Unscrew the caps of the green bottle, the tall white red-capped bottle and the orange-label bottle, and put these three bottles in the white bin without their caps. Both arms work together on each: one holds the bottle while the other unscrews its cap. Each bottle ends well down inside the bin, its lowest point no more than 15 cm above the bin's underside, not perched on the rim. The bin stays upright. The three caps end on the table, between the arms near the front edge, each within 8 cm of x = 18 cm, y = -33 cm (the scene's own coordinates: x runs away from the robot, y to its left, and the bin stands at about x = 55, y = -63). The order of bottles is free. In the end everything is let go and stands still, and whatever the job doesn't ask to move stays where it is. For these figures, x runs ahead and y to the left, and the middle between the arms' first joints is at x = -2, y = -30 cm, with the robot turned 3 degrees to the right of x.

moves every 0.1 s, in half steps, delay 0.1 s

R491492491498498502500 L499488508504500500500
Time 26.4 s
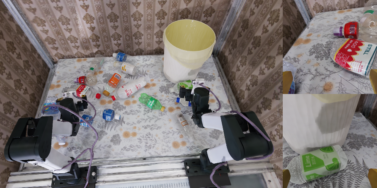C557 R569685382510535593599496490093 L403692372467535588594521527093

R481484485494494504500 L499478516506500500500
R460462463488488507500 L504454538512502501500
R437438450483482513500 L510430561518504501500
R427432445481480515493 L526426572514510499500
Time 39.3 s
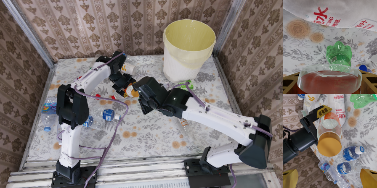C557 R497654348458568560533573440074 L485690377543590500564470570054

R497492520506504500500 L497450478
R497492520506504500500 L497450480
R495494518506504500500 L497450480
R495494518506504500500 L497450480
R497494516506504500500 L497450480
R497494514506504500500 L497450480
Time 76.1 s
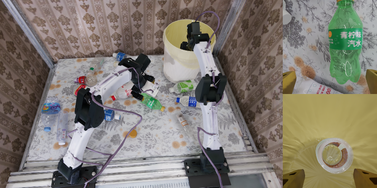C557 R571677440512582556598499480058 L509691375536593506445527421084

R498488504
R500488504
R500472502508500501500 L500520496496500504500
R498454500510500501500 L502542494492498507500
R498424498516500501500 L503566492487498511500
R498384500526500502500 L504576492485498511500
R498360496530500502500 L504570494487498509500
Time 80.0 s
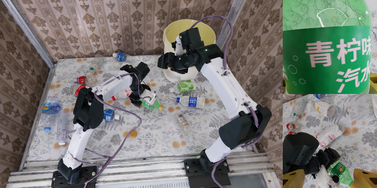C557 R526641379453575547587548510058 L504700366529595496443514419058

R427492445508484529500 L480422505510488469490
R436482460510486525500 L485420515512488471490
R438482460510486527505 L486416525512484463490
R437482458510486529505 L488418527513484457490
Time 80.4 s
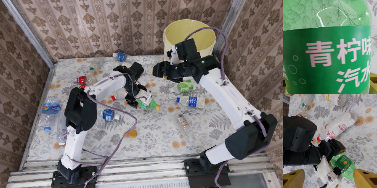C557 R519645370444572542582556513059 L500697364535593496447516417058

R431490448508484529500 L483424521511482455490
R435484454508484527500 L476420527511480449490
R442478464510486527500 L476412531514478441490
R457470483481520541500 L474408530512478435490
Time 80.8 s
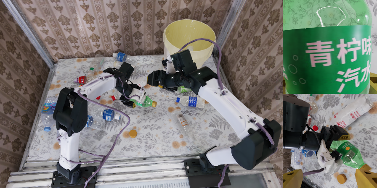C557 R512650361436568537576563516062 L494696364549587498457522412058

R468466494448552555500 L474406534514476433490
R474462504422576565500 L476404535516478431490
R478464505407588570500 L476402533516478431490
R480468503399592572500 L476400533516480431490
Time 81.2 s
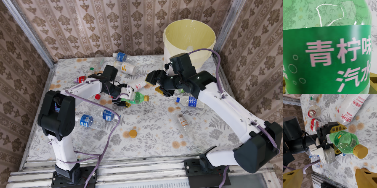C557 R510650360433564537561576478062 L486693366568573505477528407058

R480470501395596574500 L476398533518482433490
R472480504422566555500 L484400531520486443490
R461488508452538535500 L490404525521490453490
R453500513477514519500 L501408522520496467490
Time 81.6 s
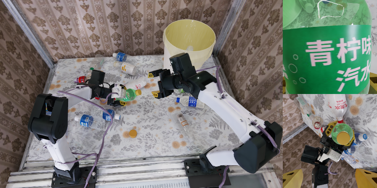C557 R510650359432564537520564426062 L481691368582555514495531405058

R447508517487500509500 L503414518520498475490
R447506521494496506500 L503422516519500483490
R451494521502494506500 L499428514517500485490
R455482519506494506500 L497432512517500487490
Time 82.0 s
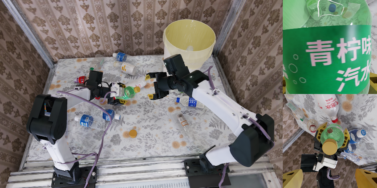C557 R506656360433567531515554417062 L481688369586549516499533405058

R459480517508494506500 L497432512517500489490
R461482520508494506500 L497434512517498489490
R461484518508494506500 L497436512515498489490
R461486518508492506500 L497436512515498489490
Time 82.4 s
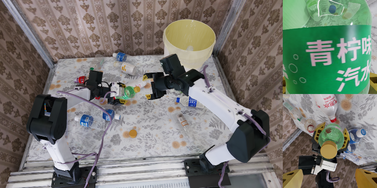C557 R504658360433568529517552416062 L481687369586548516499533406058

R461482518508492506500 L497436510515498489490
R465478518510494507500 L497436510515500489490
R467474514510494507500 L497436510517500489490
R471472512510494507500 L495436510517500491490
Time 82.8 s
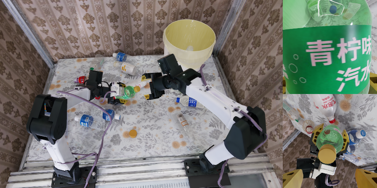C557 R502660361434569528518551416062 L482687370587548516499533406058

R471472512510494507500 L495438510517500491490
R473474512510494507500 L495436510517500491490
R473478510508494506500 L495438510517500491490
R473480510508494506500 L495438510517500491490
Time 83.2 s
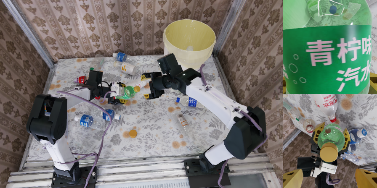C557 R502659361433569528517552416062 L482687370587548516499533406058

R473480510508494506500 L495436510517500491490
R473480510508494506500 L495436510515500491490
R473480510508494506500 L495438510517500491490
R473478510508494506500 L495436510517500491490
R477480509508496506500 L495438510517500491490
R484482507508496504500 L495438510515500491490
R490486505506498504500 L495438510515500491490
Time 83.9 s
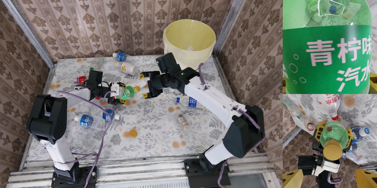C557 R500658362432568528518553417062 L482687370587548516499533406058

R492488503506498502500 L495436510517500491490
R492488503506498502500 L495438510517500491490
R492488503 L495436510517500491490
R492488503 L495438510515500491490
R492488503 L495438510517500491490
R492488503 L495438510517500491490
R492488503 L495438510517500491490
R494490506 L495436510517500491490
R496492504 L495436510517500491490
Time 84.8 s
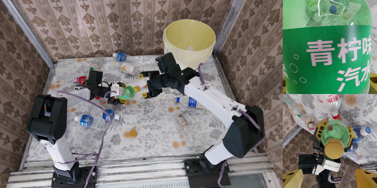C557 R499657362431567529518554418062 L481687370587547516499533406058

R498496504 L497442508515500491490
L499454508512500493490
L499458508510500493490
L499458508510500493490
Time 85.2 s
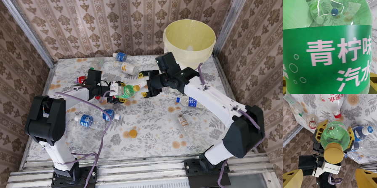C557 R499656363431566529518555418062 L481685370587546517500535406058

R496502502500498500500 L500478504506500496490
R492506503 L500498500500500500490
R488516505496498498500
R484524507494496496500
R482528507492496496500 L500496500
R482530505492496496500
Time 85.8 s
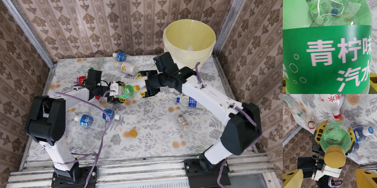C557 R497658364431567528519553418062 L481685370587546517499535406058

R484530503492496496500
R484530503492496496500
R486526501494496496500
R488522499494498496500
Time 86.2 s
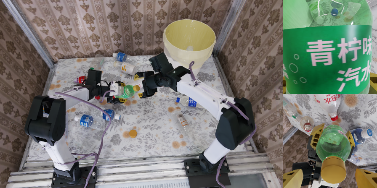C557 R494662365432569525521551416062 L481685370587546517499535406058

R494514498
R498508500
R502506500
R502506500
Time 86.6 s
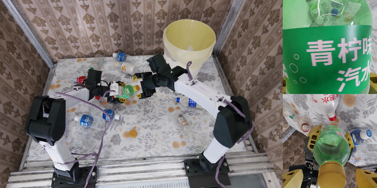C557 R493664365432570523522549416062 L481685370587546517499535406058

R502508500
R502508498498500498489
R502510498498500498489
R502510498498500498494
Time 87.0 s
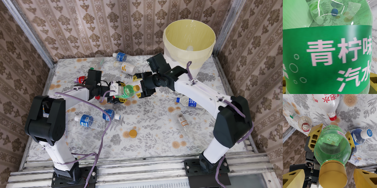C557 R493664365432570523522550416055 L481685370587546517499535406058

R502510498
R502510498
R504510498
R502510498498500498460
R502510498498500498460
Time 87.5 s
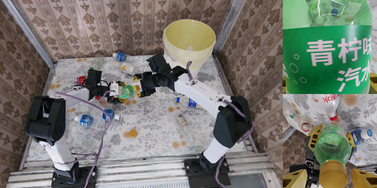C557 R493664365432570523522549416043 L481685370587546517500535406058

R502508498498500498466
R504506502500500500472
R504506502500500500472
R502506502500500498472
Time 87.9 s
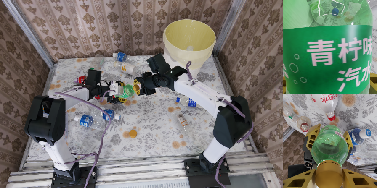C557 R493664365433570522523549416029 L481685370587546517500534406058

R502506502531468488490
R502506502564436476490
R504506502592406468490
R504506502609390461490
R504506502617382457490
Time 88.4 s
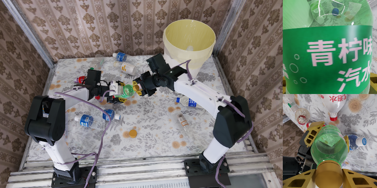C557 R492664365432570522546564439029 L481685370587546517500534406058

R506506502619378457490
R506504502621378456490 L498500502
R506504502621378458490 L494502502
R506504502619380457490 L492506503
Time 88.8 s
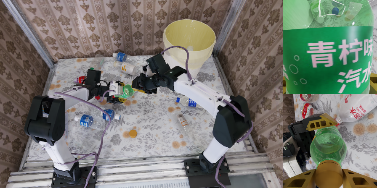C557 R491663365433571522574566513029 L480685370587547517501534406058

R506504502619380457490 L492506503
R506502502619380457490 L492508505
R506504502619380455490 L492512505
R506504502619380455490 L492514505
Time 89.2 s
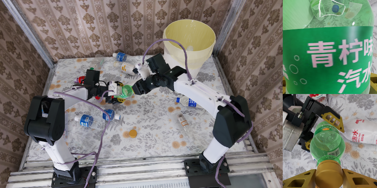C557 R491663364433571522555527579029 L479685370586548518501534406058

R506504502619380455490 L490518505
R514496501586414467490 L490522505
R522490497553446479490 L490522505
R528486496527474488490 L490524503494502496490
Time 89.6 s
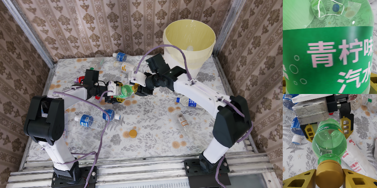C557 R490663363433571522507476597029 L478685371586547519500537407058

R526486494515486491490 L492524503494502496490
R531482492506494494490 L494524502492502496490
R535480490 L496524502492502496490
R539478488 L498524502492502496490
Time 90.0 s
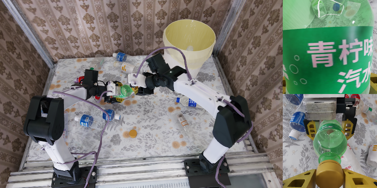C557 R490663363433570522497467594029 L477686371586547519500538407058

R541474487 L498522502492502496490
R539472484 L498522502492502496490
R531474484 L496524504492500497490
R527474486 L496526504492500497490
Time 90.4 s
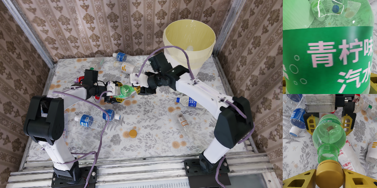C557 R493662363434571523497467595029 L477685371587546518499538407058

R523476487 L496526506492498497490
R521476487 L496526506492498497490
R521476489 L496528506492498499490
R521476489 L496528506492498499490
R521476489 L496528506492498499490
R521476489 L496526506492498499490
R521476487 L496528506492498499490
R521476487 L496528506492498499490
R521476489 L496528506492498499490
R521476489 L496528506492498499490
R521476489 L496528506492498499490
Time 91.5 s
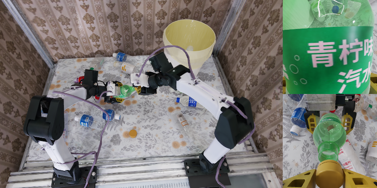C557 R494662363434572522497468595029 L477685371587546518499538407058

R521476487 L496522506494498500490
R521478487 L496512504
R517478489 L498502504
R511484491
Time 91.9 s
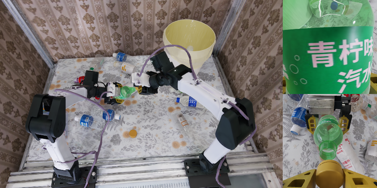C557 R495661362434572523497467594029 L477688371587547517499535406058

R511488491
R511488491
R511490491
R511490491
R511488491
R511490491
R511490491
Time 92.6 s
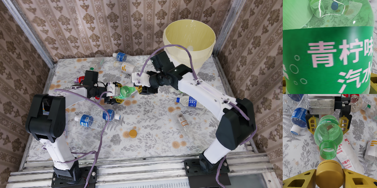C557 R495660362434572523497467594029 L477688371587547517500535406058

R511490491
R511488491
R511502483496502494490
R512516475493504490490
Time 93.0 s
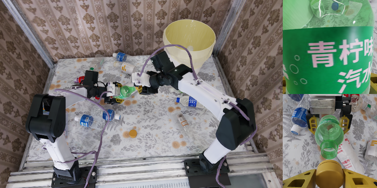C557 R495660362434572523497467594029 L477688371587546517500535406058

R513540461487508479490
R515564451484514469490
R513570449482514469490
R522586445478518463490
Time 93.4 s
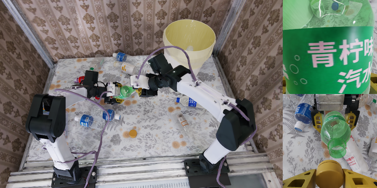C557 R495662360438575523496469595029 L477688371587546517500535406058

R527596446474522460490
R529592450476522460490
R529604446475522458490
R530614444473524454490
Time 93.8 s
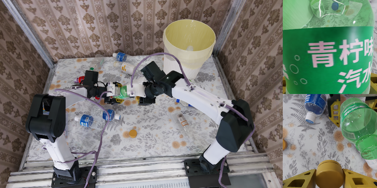C557 R495670352451585520498476597029 L477688371587546517500535406058

R531614448473524456490
R534618444471524452490
R538616444473524450490
R535606448475522454490
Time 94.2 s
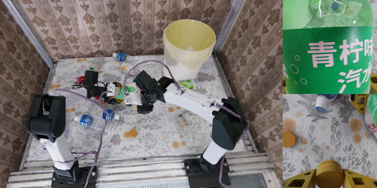C557 R495681345465593515501485599029 L477688371587546517500535406058

R538608442475522452490
R542608439475524450490
R542600443477522452490
R543606447479520455490
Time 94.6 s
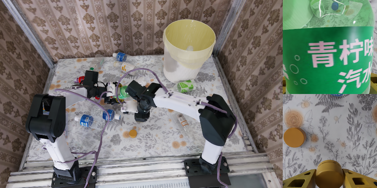C557 R494691340478597509506492600029 L477688371587546517500535406058

R545608455483518459490
R545604459484516463490
R542606467488512469490
R534604476494508476490
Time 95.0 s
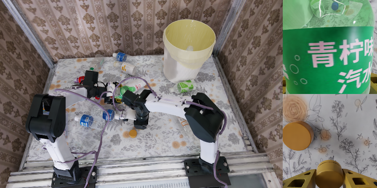C557 R496705334493600501512500599029 L477688371587546517500535406058

R529586486497506482490
R523568489499504486490
R521548489501504488490
R523536489501504488490
